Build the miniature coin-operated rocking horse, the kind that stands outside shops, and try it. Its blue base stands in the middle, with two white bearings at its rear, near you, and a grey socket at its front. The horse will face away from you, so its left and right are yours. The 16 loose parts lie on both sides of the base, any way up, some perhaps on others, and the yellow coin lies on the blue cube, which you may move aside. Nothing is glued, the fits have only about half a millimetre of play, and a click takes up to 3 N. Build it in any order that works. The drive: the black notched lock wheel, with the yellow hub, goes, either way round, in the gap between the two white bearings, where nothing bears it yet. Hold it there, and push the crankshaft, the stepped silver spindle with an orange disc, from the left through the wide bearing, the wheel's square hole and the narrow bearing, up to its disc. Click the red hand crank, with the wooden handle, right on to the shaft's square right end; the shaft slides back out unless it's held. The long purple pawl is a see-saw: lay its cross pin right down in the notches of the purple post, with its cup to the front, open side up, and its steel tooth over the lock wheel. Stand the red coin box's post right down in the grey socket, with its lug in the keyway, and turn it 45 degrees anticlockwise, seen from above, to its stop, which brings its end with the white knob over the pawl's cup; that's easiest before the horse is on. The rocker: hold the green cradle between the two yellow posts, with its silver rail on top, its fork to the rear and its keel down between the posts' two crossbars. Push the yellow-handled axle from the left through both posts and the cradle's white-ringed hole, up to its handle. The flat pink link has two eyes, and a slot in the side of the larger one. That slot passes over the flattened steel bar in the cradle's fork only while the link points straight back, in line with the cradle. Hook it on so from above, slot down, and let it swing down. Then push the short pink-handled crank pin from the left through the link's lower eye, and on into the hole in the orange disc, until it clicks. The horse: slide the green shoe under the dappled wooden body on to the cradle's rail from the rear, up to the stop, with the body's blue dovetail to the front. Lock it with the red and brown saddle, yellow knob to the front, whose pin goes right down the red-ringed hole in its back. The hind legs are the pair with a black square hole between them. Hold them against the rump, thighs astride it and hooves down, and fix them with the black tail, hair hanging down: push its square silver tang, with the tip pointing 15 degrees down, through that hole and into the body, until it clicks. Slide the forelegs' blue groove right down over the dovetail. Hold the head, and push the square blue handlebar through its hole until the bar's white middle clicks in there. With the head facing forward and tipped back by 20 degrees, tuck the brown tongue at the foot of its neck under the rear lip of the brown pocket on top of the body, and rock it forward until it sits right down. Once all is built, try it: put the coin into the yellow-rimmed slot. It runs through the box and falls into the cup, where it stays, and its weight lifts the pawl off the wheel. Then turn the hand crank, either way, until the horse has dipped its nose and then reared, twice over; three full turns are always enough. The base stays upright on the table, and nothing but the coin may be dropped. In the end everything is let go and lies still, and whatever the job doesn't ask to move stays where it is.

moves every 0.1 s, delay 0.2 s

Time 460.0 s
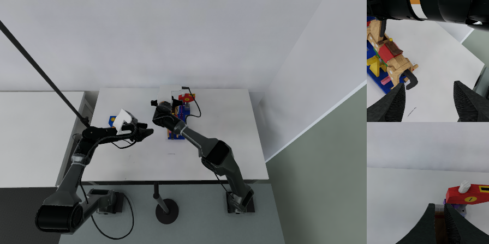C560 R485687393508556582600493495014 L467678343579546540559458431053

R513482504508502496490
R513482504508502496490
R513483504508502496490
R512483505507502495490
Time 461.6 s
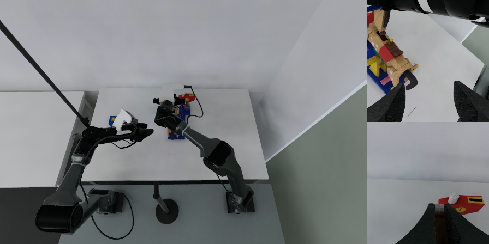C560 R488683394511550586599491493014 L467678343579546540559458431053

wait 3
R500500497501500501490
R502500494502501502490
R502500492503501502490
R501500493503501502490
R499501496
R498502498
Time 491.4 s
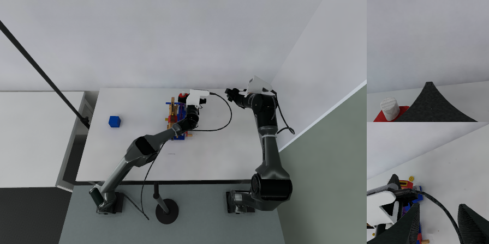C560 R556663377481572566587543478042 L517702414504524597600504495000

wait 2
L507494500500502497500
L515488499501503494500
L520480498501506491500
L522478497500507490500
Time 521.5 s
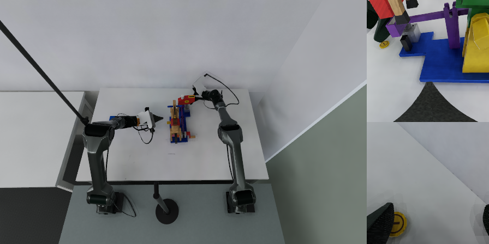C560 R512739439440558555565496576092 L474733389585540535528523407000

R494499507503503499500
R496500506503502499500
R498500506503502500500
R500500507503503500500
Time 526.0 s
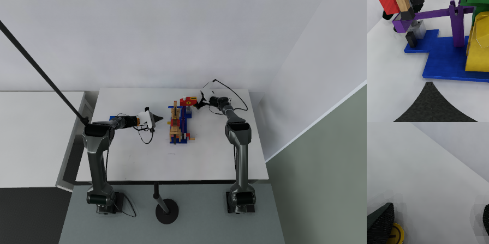C560 R526741432445557561570491571092 L474733389585540535528523407000

R506505489498497502500
R504506490497496502500
R501505492497496502500
R499505492497496503500
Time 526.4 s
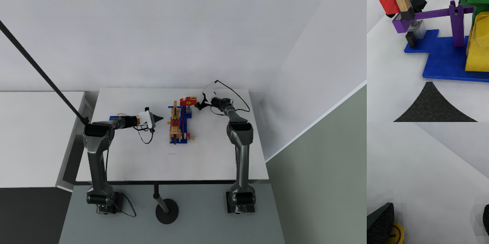C560 R529741430445557561570491571092 L474733389585540535528523407000

R498505493498496502500
R498505493498496502500
R498505493498496502500
R498505493498497502500
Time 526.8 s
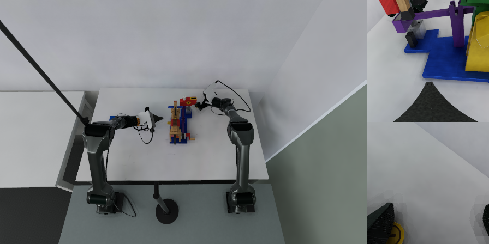C560 R529741430445557561570491571093 L474733389585540535528523407000

R497504495498498502500
R497504497
R498503498
R499503499
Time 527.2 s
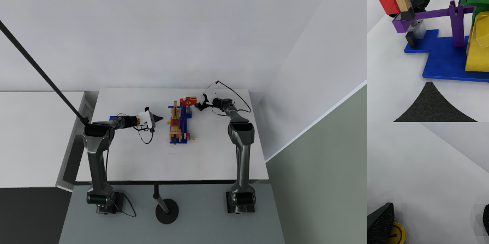C560 R529741429443557559568494573093 L474733389585540535528523407000

R499502499
R499502500
R500502500
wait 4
R505502497499501499500
R509503495498502498500
R514504493497502497500
R517503492497503496500
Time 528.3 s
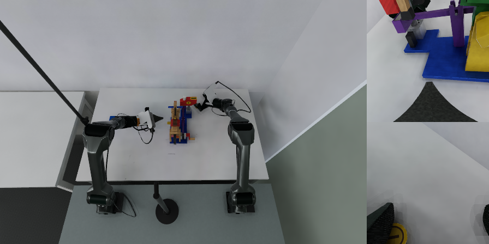C560 R529742428442557558569495573093 L474733389585540535528523407000

R520503492498503495500
R522503492498503494500
R522503493498503493500
R523502494498504493500
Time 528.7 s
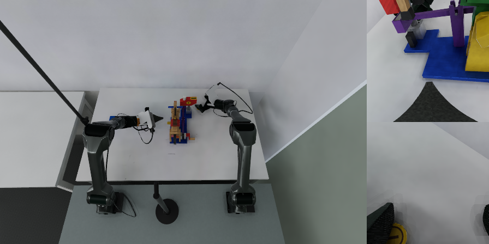C560 R532742425444560557570498571093 L474733389585540535528523407000

R524502494498504493500
R524503494498504493500
R524503495498505493500
R524502495498505493500
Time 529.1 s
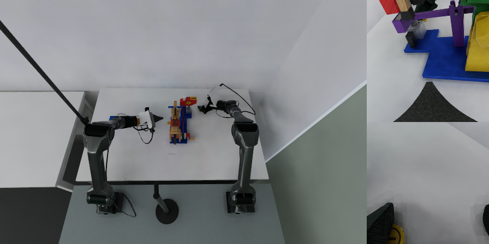C560 R537742422447564556571498570093 L474733389585540535528523407000

R524502494498505493500
R525502494498504493500
R525502494499504493500
R525502494499504493500
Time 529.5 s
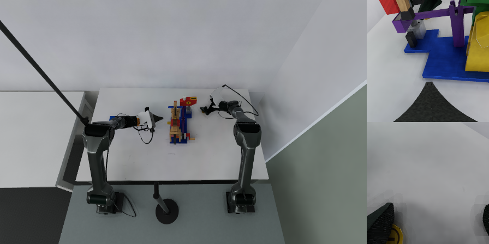C560 R541742420451567555573498568093 L474733389585540535528523407000

R525503494499505493500
R525503494498505493500
R526502494498505492500
R526503493498504492500
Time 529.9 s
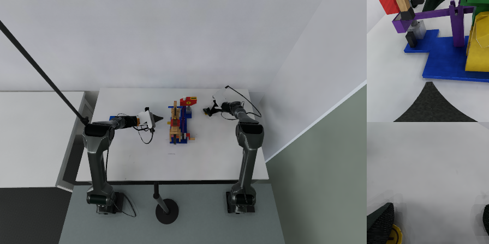C560 R545743417454570555575498566093 L474733389585540535528523407000

R526503493498504492500
R526503493499504493500
R526503493499505493500
R526503493498505493500
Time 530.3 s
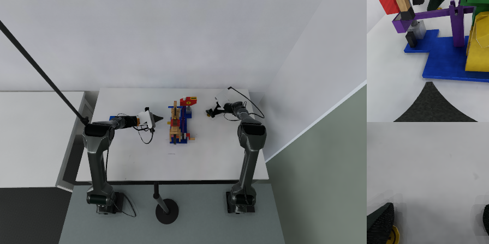C560 R550743414458574553577498564093 L474733389585540535528523407000

R525503493498504492500
R525503493498504492500
R525503493499504493500
R525503493499504493500
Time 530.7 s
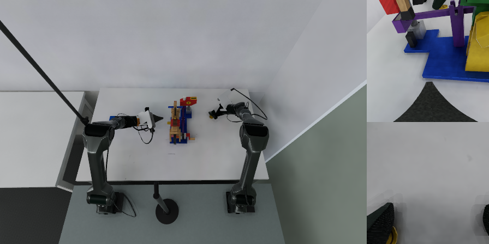C560 R554743411461577551578498562093 L474733389585540535528523407000

R521503496500503494500
R520503497500503494500
R519502497501503495500
R520502496501503495500
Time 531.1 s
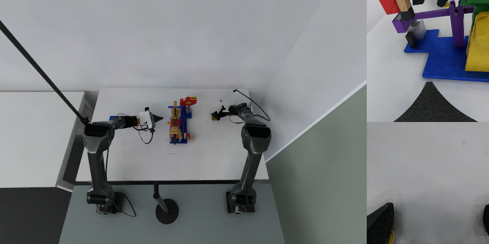C560 R557743408463579550579498561093 L474733389585540535528523407000

R517502498502503495500
R517502499502503495500
R517502498502502495500
R518503498502503495500
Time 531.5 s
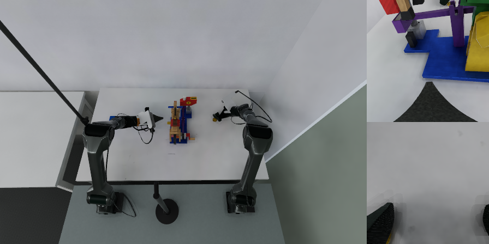C560 R559743407465579550580498560093 L474733389585540535528523407000

R517503498502503495500
R514503500502502496500
R513502502502502496500
R512502502502502495500
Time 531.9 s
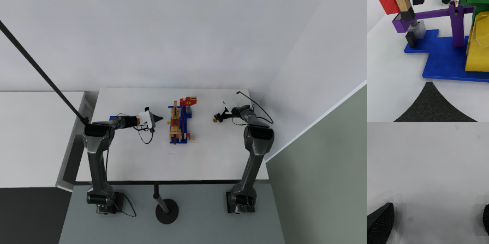C560 R561743405465579550581498559093 L474733389585540535528523407000

R512503502502502495500
R511503502502502496500
R510503502501501496500
R509503502501501497500
